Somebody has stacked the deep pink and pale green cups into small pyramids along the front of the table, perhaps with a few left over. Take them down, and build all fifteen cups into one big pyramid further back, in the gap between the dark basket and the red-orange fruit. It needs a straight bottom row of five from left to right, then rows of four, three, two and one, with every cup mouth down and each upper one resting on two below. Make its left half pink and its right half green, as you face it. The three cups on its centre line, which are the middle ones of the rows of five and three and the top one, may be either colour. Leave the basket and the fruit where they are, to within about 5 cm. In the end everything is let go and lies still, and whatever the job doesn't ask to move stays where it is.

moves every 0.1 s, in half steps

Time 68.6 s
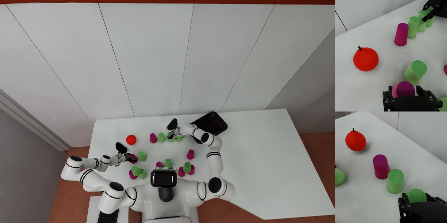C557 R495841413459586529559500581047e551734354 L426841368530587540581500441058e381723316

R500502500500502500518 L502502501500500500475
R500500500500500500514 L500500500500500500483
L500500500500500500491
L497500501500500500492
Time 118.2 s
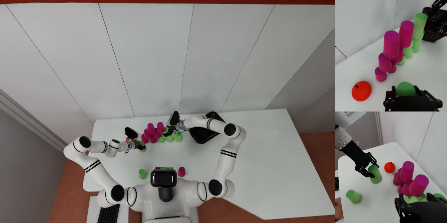C557 R489788395442578522535501594061e572695347 L447806378529587540580500441046e401688327

R531500462502496501500 L521438516500502500490
R528502467 L522444518
R526504471502498501500 L525442522
R529508461 L524440519
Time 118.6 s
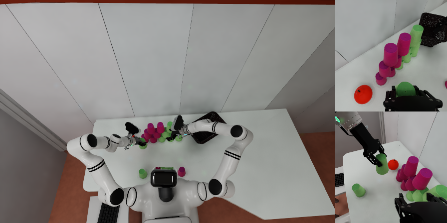C557 R495789387441578521533500595061e578694343 L450795381529587540581500441046e412677325

R525508466499498502500 L526448520
R526508468 L528450519
R531514458500498500500 L531446523
R527514467 L528456519
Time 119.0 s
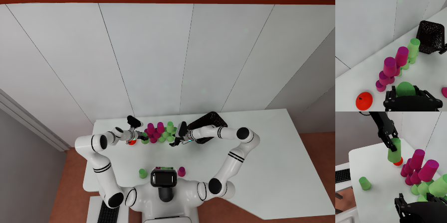C557 R500792379440578519531500595061e584693339 L455785386530586541580500441046e425669322

R526514471 L527462517
R530520459502498501500 L529456522498502499490
R538530445 L541448530
R537530451500500500500 L538456527
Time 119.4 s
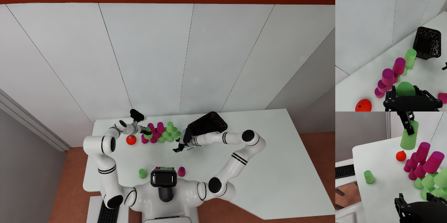C557 R506796370440578519529500596061e589694336 L461776391531586540580499440046e435667319

R537534451 L538462527
R536534453498498499500 L539464529
R534538452 L542470531
R533538454 L542474531
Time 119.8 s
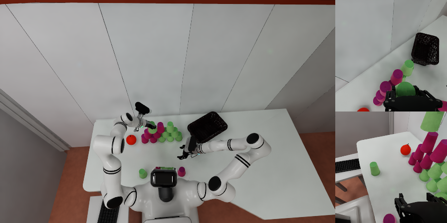C557 R512802362440578517528500596061e595697333 L468769397531586540580499440046e443667319

R532542451 L542482531
R533544454 L544486532
R530546452499500497500 L546496533499500502490
R528548451e513530498 L545502535
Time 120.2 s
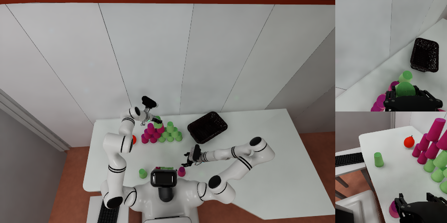C557 R520812351441579518528499596061e600704331 L478765405531586541580500440046e451672323

R521548457 L544514532499498502490
R519548463 L540520528
R513534475496500498500 L527520514
R509528482e500522504 L517520511
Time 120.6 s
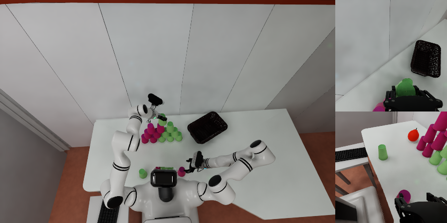C557 R523820345442580516527500596061e602710330 L485767410530586541581500441046e456677326

R505526487 L515522510
R506528485 L516522508
R505524487 L512520506
R504516493 L507512504
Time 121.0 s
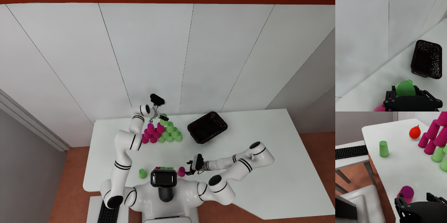C557 R524825342442580516527500596061e603714330 L487770412530586541580500441046e457680329

R500514496 L504512502
R498512499 L504512502
R499514497 L504516500
R499514497 L504514500
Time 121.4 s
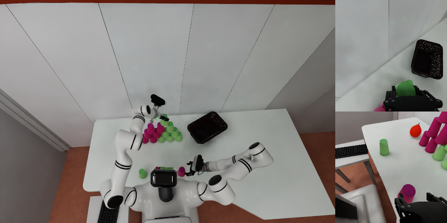C557 R524827341442580516527500596061e603717330 L488772413530586541581500441046e458681329

R499514497e492512511 L503514499
R499514497 L502514501
R496506503 L501510498
L501504498
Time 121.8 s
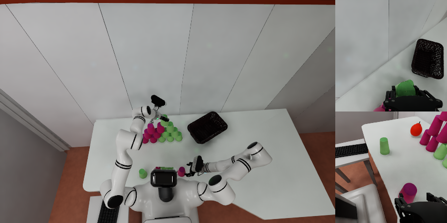C557 R524829341442580516527500596061e602719332 L488774413530586541581500441046e458682330

hold
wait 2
R482524504 L502508501
R466546509 L502516501
R455548508 L500518500
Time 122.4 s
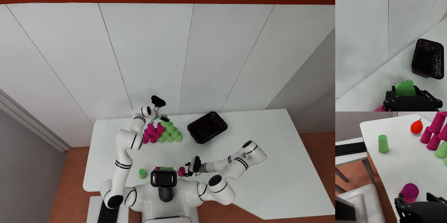C557 R521835343442580517528500596061e598724336 L488776413530586541581500441046e458683330

R458544507 L498516499
R470532505 L498512499
R478522502 L499510497
R491510500500500500475 L501506498500498500518
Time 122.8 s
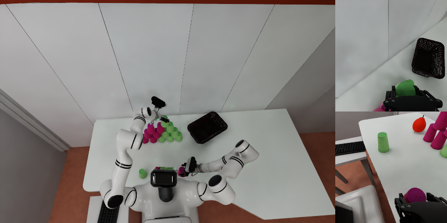C557 R516841344442580516527500596058e593731340 L488778413530586541581500441047e458683331

R496504500500500500475 L500504500500498500518
R500500500500500500483 L501502498500500500514
R500500500500500500491
R500500500500500500491
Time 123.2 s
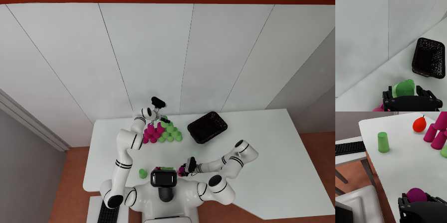C557 R515841344442580516527500596046e593731340 L488778413530586541581500441061e458683331

R500500500500500500491
hold
R499484502 L498492499
R495470504 L496484495
R489454512500496500490 L491480491
R486446518501494498490 L487480486500502500500
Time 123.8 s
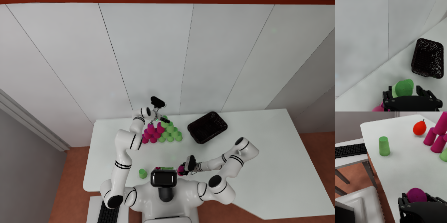C557 R514835344442580515526501597046e591725342 L487775411530586541581500441062e457681329

R481436524501494498490 L483482477501506498500
R478434525500492500490 L480486469501506498500
R484454521 L483492480
R486454522503496499490 L482496475503504499500
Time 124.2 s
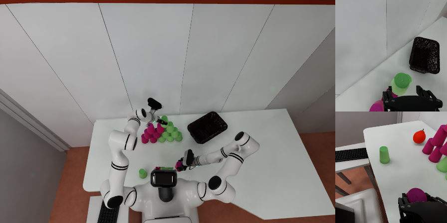C557 R510824348441580513522501598046e588713343 L484773406532586540578500438062e452676327

R479444523500494500490 L474504464504508497500
R481450524 L478502468
R484454526501496498490 L474506468502502496500
R477444526500496500490 L470512457504506497500
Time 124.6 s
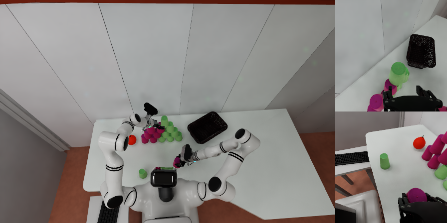C557 R506814352441580510518501598046e586704343 L479775398535585540575500434062e444671324

R479452527 L473512465
R483458527503496499490 L473512470501502498500
R477448531 L469520459501506498500
R481456528 L475516466
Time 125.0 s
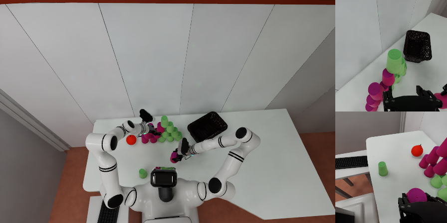C557 R502804358440580510516500599046e584697341 L474778391537584540573500431062e433669323

R482458526500496500490 L474516468502502496500
R475452530 L469522459502506496500
R482462529 L472520467
R481464524 L473520470501502498500
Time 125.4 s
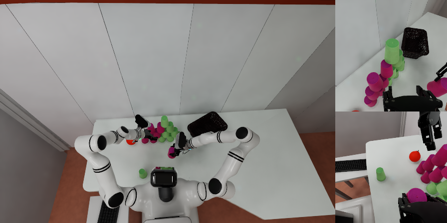C557 R498797363440580508514500599046e583693340 L469781385540583539571499430062e423670322

R477454531 L469528456503506499500
R468442544 L458536446499504497500
R471448539 L459534449501504498500
R469450538e484494505 L459538449501502498500
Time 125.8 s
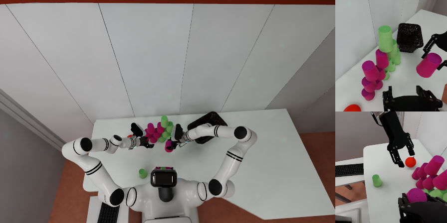C557 R492786371440580509515501599046e579690340 L463788373543582538566500425062e406676320

R470454536e483498507 L459538449499502497500
R472460540501500498490 L459540449499502497500
R468460540500502500490 L461542450501502498500
R465458540500504500490 L460544447500502500500
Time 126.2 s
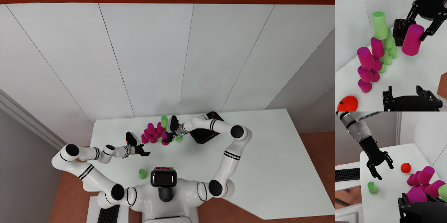C557 R487778380441580510516500599046e574689342 L456796363545581537563500423062e391686315

R467462541500506500490 L460544447498502499500
R466464543500506500490 L464546447498502499500
R468468544500506500490 L464548447498502499500
R465470545500508500490 L465548446498504499500
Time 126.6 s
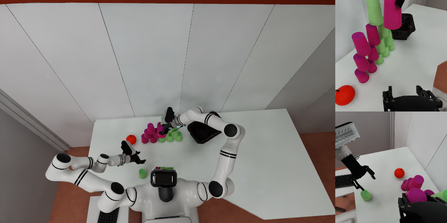C557 R482771388441580513521500598046e568688344 L450803355547581537561500421062e382694308

R464474547500510500490 L468548445
R465482549500512500490 L471550448499502497500
R464488551498514499490 L472552449499502497500
R467498550498516499490 L472556449498502499500
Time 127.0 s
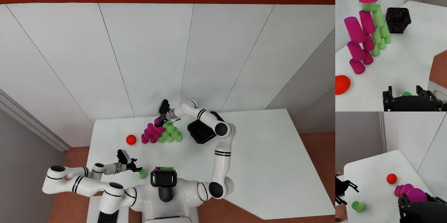C557 R474766401443580519532500595046e558690347 L443814344548580535559501419062e375705298

R468506544500514500490 L478552455498502499500
R479510527500510500490 L489536469
R485514519500508500490 L494530477499502497500
R487518520500508500490 L496528482
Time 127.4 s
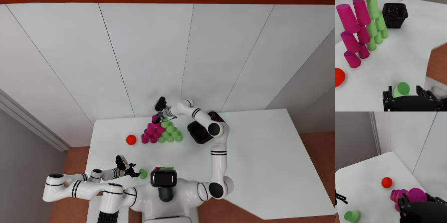C557 R471768407444580523539500592046e552692348 L440820339549580535557500418062e372712292

R488518519500506500490 L493528483
R491516513500506500490 L498522486500502500500
R497512510 L500514491
R499512506 L503512495
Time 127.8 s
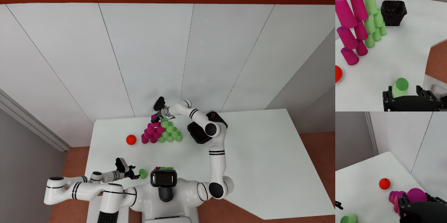C557 R469771410445580525543501590046e549694349 L440825336550580534557500418062e372716290

R500512504 L500516496
R498514504 L500516496
R498512504501502498490 L500516496
R498512504 L502514496
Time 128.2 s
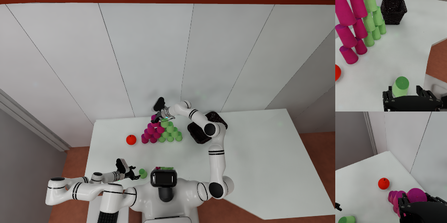C557 R469773411446580526544500590046e548695350 L439828336549580534557500418062e372719290

R497512501 L502514496
R498508499 L502510496
R502506501 L500506496
L500502496
